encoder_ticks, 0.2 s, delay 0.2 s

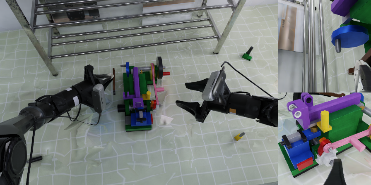R joints 4 98 -41 -71 -48 38, 367 -117 119, 54 72 -42, 81 -59 2, 60. L joints -3 122 -65 67 -54 34, 477 102 88, 55 -78 -30, -42 5 -91, 7. Camera 92 59 676, 47 -7 -88, -14 -99 0
2093,3161,1584,1239,1501,2479,60,2015,3434,1303,2813,1428,2439,7

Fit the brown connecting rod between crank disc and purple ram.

2093,3161,1584,1239,1501,2479,60,1999,3430,1291,2788,1402,2449,0
